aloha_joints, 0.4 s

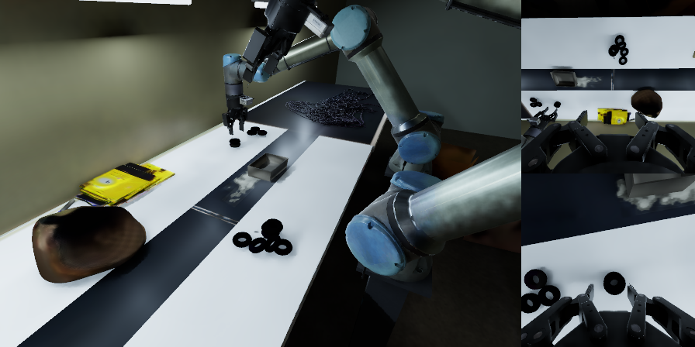R joints 89 -51 75 -114 -90 10, 728 -142 72, -1 0 -100, 18 98 0, 64. L joints 72 -127 113 -103 -83 -16, 367 313 420, 47 -2 -88, 1 100 -2, 87. Camera 67 858 536, 41 -76 -50, -88 -47 0
[1.249, -2.224, 1.964, -1.792, -1.446, -0.272, 1.00, 1.557, -0.884, 1.300, -1.988, -1.578, 0.175, 0.73]

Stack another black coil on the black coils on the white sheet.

[1.249, -2.224, 1.964, -1.792, -1.446, -0.272, 1.00, 1.547, -0.905, 1.300, -1.972, -1.578, 0.166, 0.73]
